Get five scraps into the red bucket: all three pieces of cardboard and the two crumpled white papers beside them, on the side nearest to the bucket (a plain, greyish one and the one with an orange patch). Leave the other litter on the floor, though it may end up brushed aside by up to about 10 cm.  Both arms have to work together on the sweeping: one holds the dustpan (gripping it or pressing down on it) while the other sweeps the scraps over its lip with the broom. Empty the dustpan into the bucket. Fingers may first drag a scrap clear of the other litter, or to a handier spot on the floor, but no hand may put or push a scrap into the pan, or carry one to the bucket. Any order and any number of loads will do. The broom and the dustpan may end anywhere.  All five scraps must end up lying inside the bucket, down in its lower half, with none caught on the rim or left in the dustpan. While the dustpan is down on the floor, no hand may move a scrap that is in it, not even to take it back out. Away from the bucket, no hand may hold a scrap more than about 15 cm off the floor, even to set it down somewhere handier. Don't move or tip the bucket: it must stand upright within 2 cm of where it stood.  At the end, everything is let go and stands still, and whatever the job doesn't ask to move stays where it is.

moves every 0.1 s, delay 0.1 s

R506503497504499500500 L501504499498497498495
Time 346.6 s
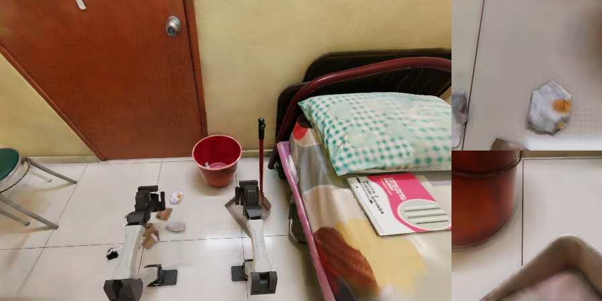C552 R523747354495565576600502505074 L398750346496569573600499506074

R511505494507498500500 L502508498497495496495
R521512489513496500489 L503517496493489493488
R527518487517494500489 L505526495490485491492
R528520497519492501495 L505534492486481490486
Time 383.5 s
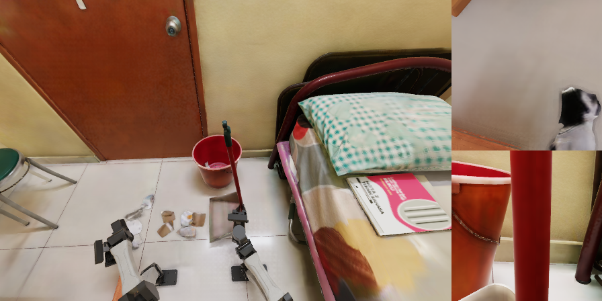C552 R518749343514500599598485486017 L360765278439573469452498587060

R503513501497502498490 L504478454496491503500
R503513501497502498490 L507478454495491503500
R503513501497502498490 L511479454495491502500
R503513501497502498490 L514479455494490502500
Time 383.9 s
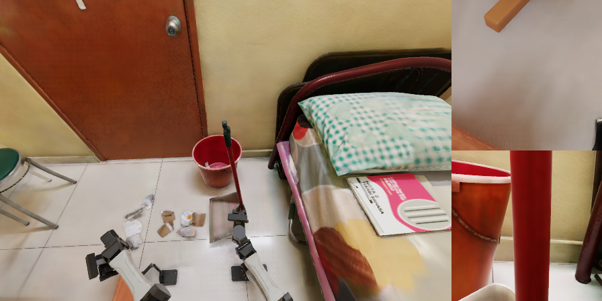C552 R518749343514500599598485486017 L361761264442571460441497581060

R503512501497502498490 L511484469495494501500
R503510500497502498490 L513485473495495501500
R503506500 L514486474495495501500
R503505500 L515486472495494502500
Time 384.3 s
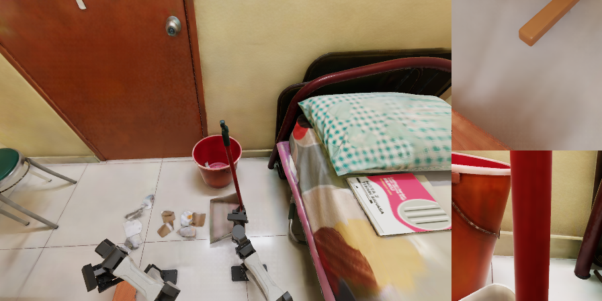C552 R519751343514502599598484486017 L364758256445570454434498575060

R502505500 L512488479496496502500
R502504500 L511488482496497501500
R502504501 L510490485496497501500
R502504501 L511490485497496501500
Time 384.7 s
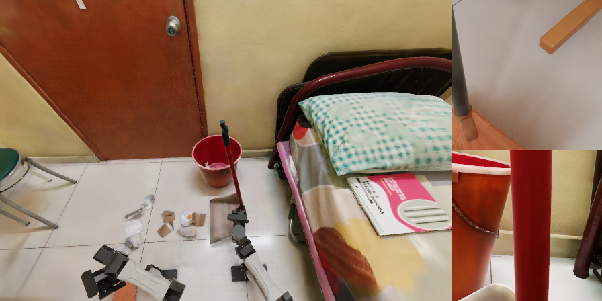C552 R519751343515502599598484486017 L367757251447568450431499572060

R502504501 L511489487497497502500
R502504501 L511490487497497501500
R502504501 L510490488497497501500
R502504501 L510490487497497502500
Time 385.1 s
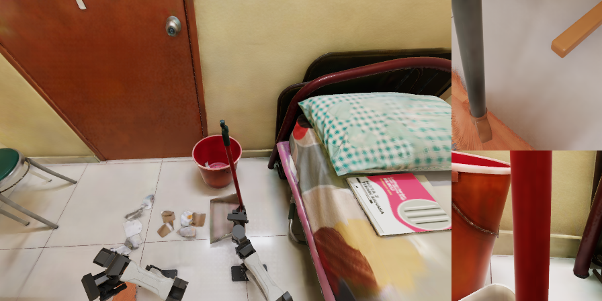C552 R519751343515502599598484486017 L370756248449568447428500570060

R502504501 L510490488497497502500
R501503500 L508490491498498502500
R501502500 L505491494
L504492496
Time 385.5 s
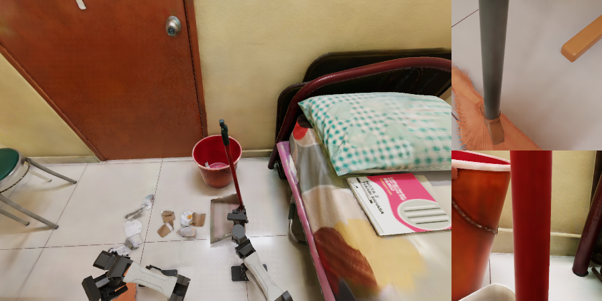C552 R519752343516503599597483485017 L371755246450567445427500568060

L504492497
L503492497
L504492496
L503492496
L503492497
L503492498
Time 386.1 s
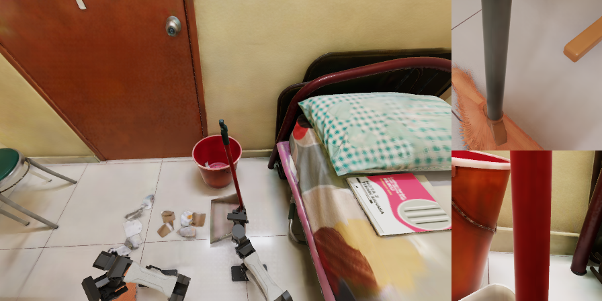C552 R519752343516503599597482485017 L371755245450567445427501568060

L502492498
L503492498
L503492498
L503492498
L503492497
L503492497
L503492498
L502492498
L503492498
L503492498
L502492498
L503492498
L503492498
L503492498
L503492497
L503492498
L503492498
R499503499 L500495492497499503500
R497506499 L498499486494497503500
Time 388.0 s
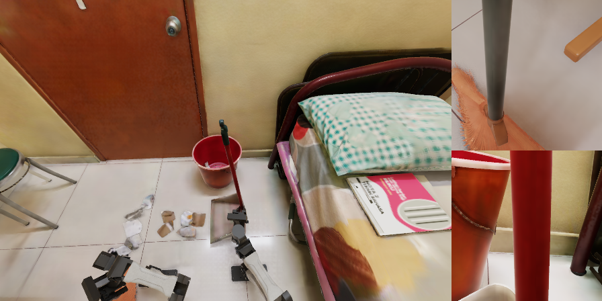C552 R519752343516503599597483485017 L372755245450567445427501568060

R494512499500500499490 L494506475490496503500
R490517498500500498490 L489513468486495503500
R491517498 L485514463483496503500
R494513499501501498490 L480510465482498505500
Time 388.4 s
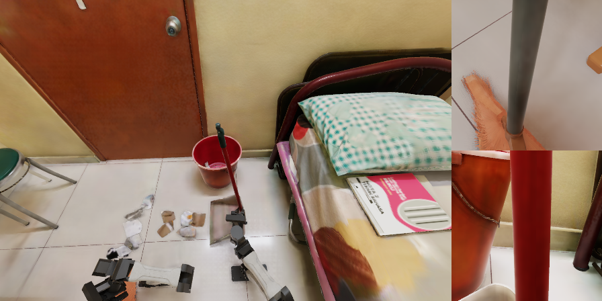C552 R517759343515504599597480486017 L371762236456561434421508561060

R499503500503501500490 L481500475485500505500
R499501500503501500490 L481496477485498506500
R499503500 L483494478485495507500
R499504500 L488497480487493506500
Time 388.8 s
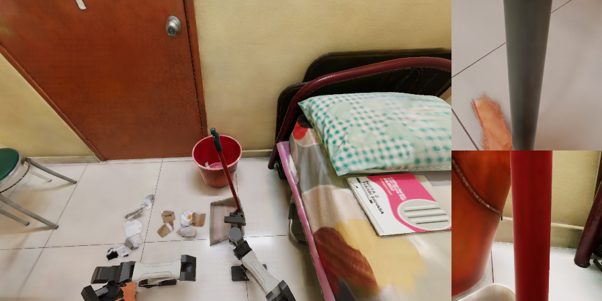C552 R516761343516503599597479485017 L367765230456553427420514559060

R499502500 L492497480487487505492
L492494481487483506492
L495494485489485505500
R499502499 L496495487490484507496
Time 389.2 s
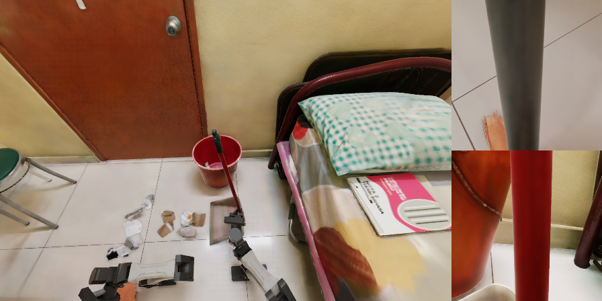C552 R516761343517502599597480484017 L364767225463544418415520549052

R499502499 L498493488490483509493
R499502500 L498494489490482508500
L498497490490482507500
L499496490489481508500
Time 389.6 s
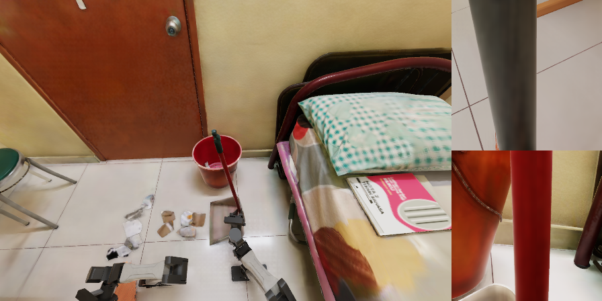C552 R516761343517501599597480484017 L363769222476536410408522533047

L499493490489481509500
L499490492491486509500
L499485495493492509500
L500483497495496509500
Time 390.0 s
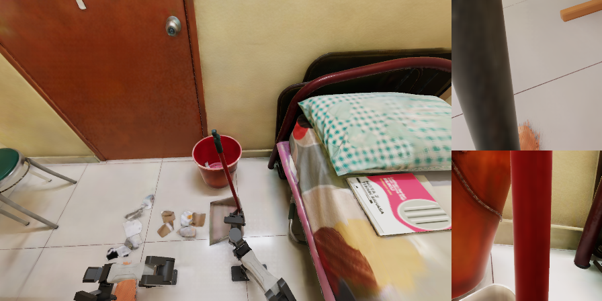C552 R516761343517501599597480484017 L363771220488530405405524520047

L500484498496497507500
L500487498497498505460
L499487499497499504460
L499488499497499503469
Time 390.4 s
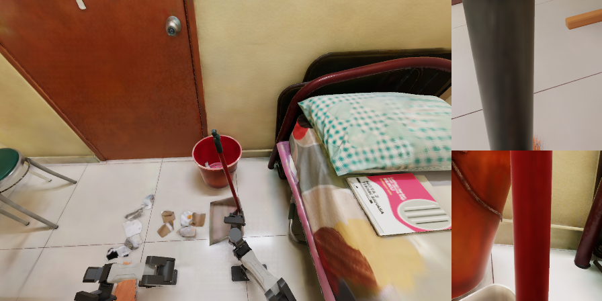C552 R516761343516501599597480484017 L363770220489527404403520516016

L499489500498500502485
L499489499498500501486
L499489499498500501486
L499489499
L499489500
L499489499
L499489499
L499490499
L499490499
L499490499
L499490499
L499489499
L499490499
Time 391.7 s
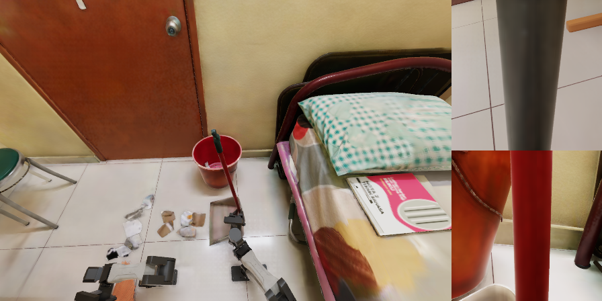C552 R516761343516502599597480484017 L363770220489527404403519516015

L499492500
L500494500
L500494500
L500494499
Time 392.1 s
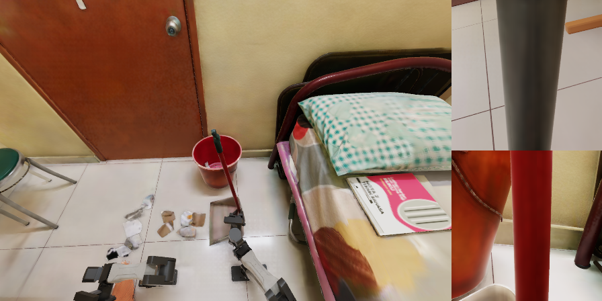C552 R516761343516502599597480484017 L363769220489527404403519517015

L500494499
L500495499
L500494499
L500495499
L500495499
L500495499
L500494499
L500495499
L500495499
L500495500
L500495499
L500495499
L500495499
L500495499
L500495499
L500495499
L500495499
L500496499
L500496500
L501497500
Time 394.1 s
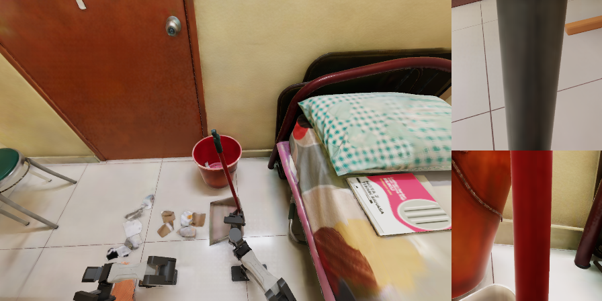C552 R516761343516502599597480484017 L362768220488527404403519517015

L501498500
hold
hold
L499492501499501503490
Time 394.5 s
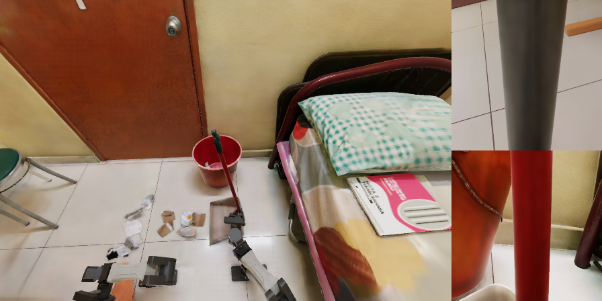C552 R516761343516502599597480484017 L362767220488526404403519517015

L496484502499504504490
L493470505499509508490
L488460507500512511490
L487467507501511510490
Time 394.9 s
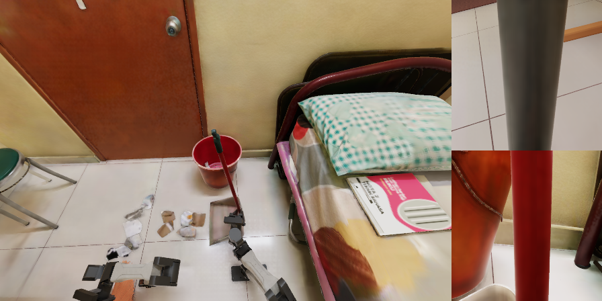C552 R516761343516502599597480484017 L363762220483525405404517522015

L482470512503513510490
L480474517504517509490
L480480527505522507490
L481484534505524506490
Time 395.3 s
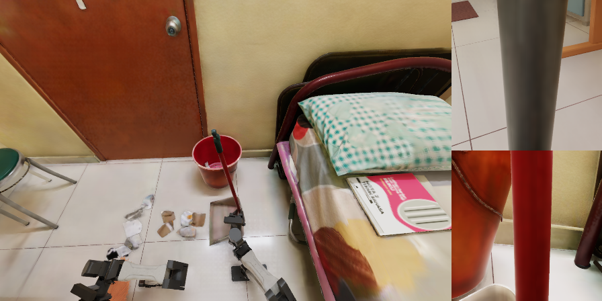C552 R516761343516502599597480484017 L360750224467522408407509536015

L481489541505524506490
L484495544505523503490
L487500544504522502490
L491501542503520501490
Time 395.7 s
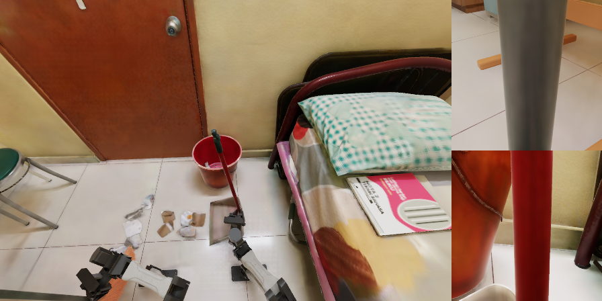C552 R516761343516502599597480484017 L354746239440522423422502562015

L493500540503518502490
L493498540504518503490
L493497540504517504490
L494497540504517504490
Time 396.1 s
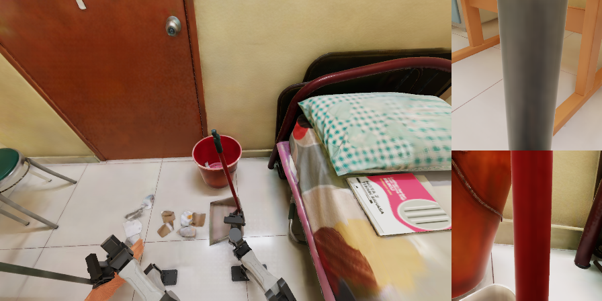C552 R516761343516502599597480484017 L352745253423523441440502580015

L496497541503517503490
L498497542503517502490
L501497542503517502490
L503498542503517501490
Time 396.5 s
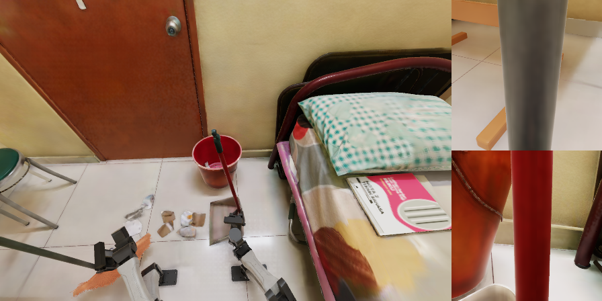C552 R516761343516502599597480484017 L351744267411523461460501592015

L504499542503517501490
L505499542503517501490
L504498543503517501490
L504497546504517501490
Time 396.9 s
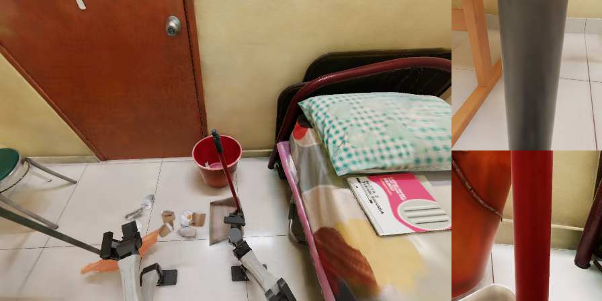C552 R516761343516502599597480484017 L353744280405523480480502598015

L503497549504518500490
L504498553504519500490
L505500554504521499490
L507503556503522498490
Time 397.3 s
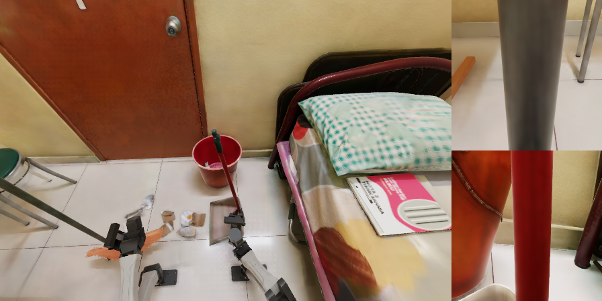C552 R516761343516502599597480484017 L354741293402521498498502600015

L512507555502523497490
L517507553501524497490
L525509550501525497490
L530510546501525497490
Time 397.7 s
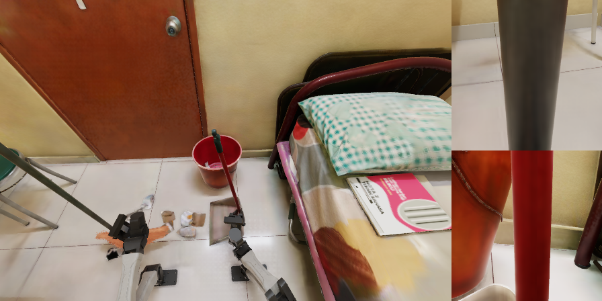C552 R516761343516502599597480484017 L359741306404522519520504598015

L535512542500525498490
L536512540500524498490
L537512538500523498490
L537511537500523497490
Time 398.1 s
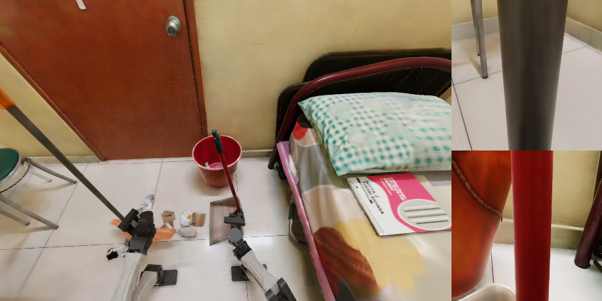C552 R516761343516502599597480484017 L369742316412522541544507590015

L539512538500523497490
L540512538500523497490
L541513537500524497490
L541513535500525497490
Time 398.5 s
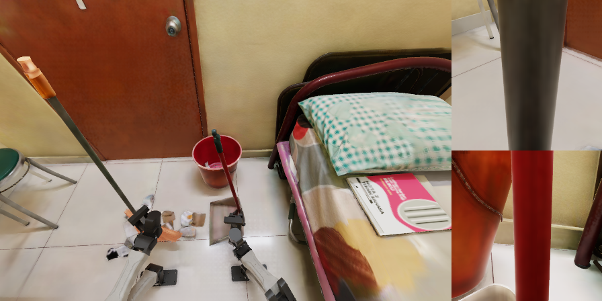C552 R516761343516502599597480484017 L379743324421523557560509580015

L541513532500526498490
L542513529500527499490
L542514526500528500490
L542514523500529500490
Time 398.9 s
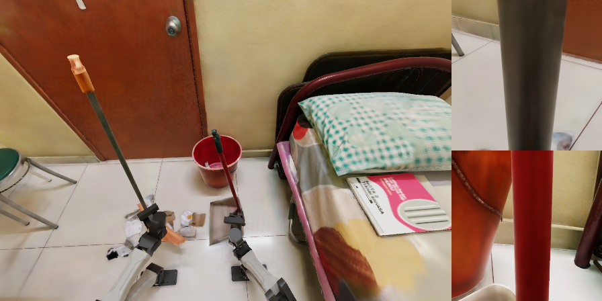C552 R516761343516502599597480484017 L391747331438526574578515561015

L542512520501530500490
L543510519502531499490
L544509518503531499490
L545509518503531499490
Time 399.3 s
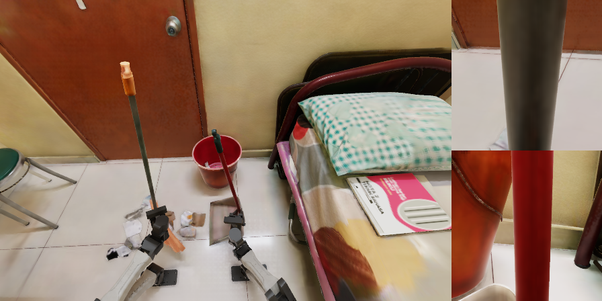C552 R516761343516502599597480484017 L400752334457528586590520538015

L546509517502532499490
L547509516502532499490
L546508514502532499490
L544506512503530498490
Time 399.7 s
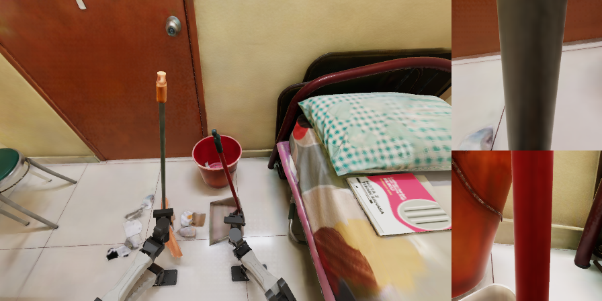C552 R516761343516502599597480484017 L409757337479531593596525513015

L539503510503526497490
L535501509504522496490
L531500508504519496490
L528500508504517496490
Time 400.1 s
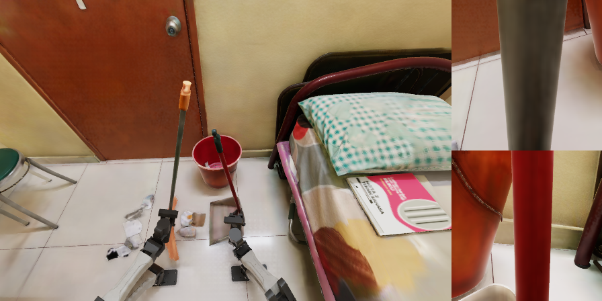C552 R516761343516502599597480484017 L416758338496533594596526495015

L525501507503516496490
L524502507503515496490
L521502506503512496490
L518499506503510495490
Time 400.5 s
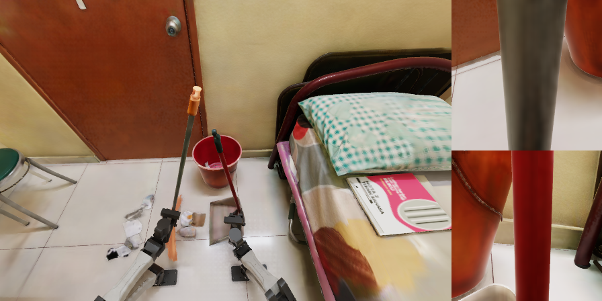C552 R516761343516502599597480484017 L420759338506533594595527484015

L515495505504508495490
L513494505504507495490
L512493505504506495490
L511493505504505495490
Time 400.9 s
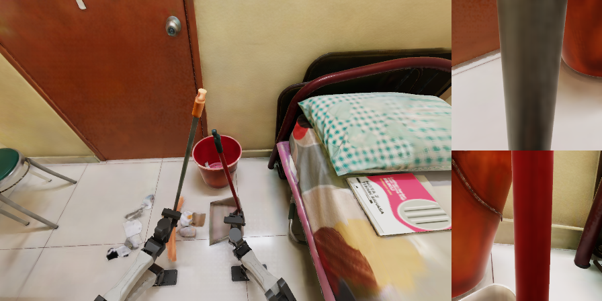C552 R516761343516502599597480484017 L421760338508534594594528481015

L511493505504505494490
L511493505504505494490
L511493505504505494490
L510493505504504494490
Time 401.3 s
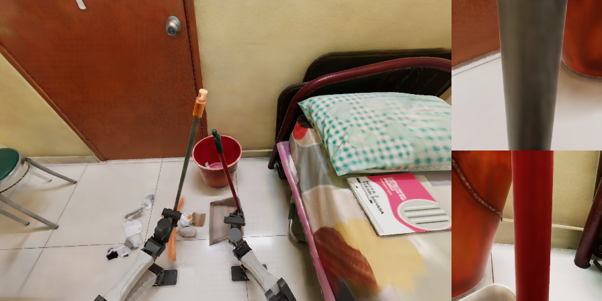C552 R516761343516502599597480484017 L422760338509534594594528481015

L510493505504504494490
L509493505504503495490
L508493505504503495490
L508493505504503495490
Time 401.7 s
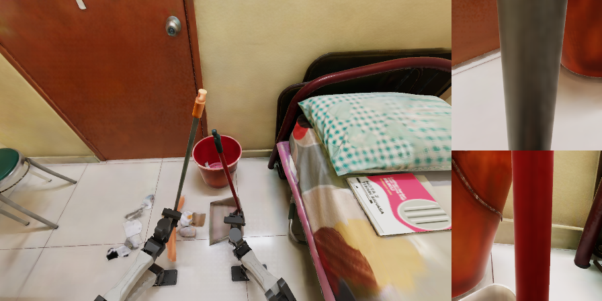C552 R516761343516502599597480484017 L422760338511534593594527479015

L508493505504503495490
L508493505504503495490
L508493505504503495490
L507494505504502496490
L505495504503501496490
L505496504503501496490
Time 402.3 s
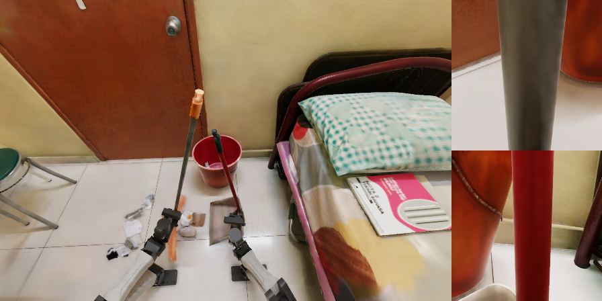C552 R516761343516502599597480484017 L423759339512533594594526479015

L505497503502501497490
L505497503502501497490
L505497503502501497490
L504497503502501497490
L504497503503501497490
L504497503503501497490
L505497503503501497490
L504497503502501497490
